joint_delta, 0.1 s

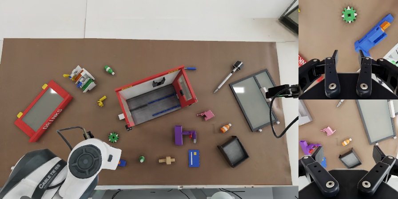R joints 5 -3 -8 -92 0 90 -2, 541 -421 365, 1 1 -100, 0 -100 -1, 88. L joints -24 -22 -12 -137 6 107 29, 352 228 178, -5 22 -97, -89 -45 -6, 45. Camera 451 20 890, 14 -2 -99, 0 -100 2

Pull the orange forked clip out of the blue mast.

L432478457420518561588487
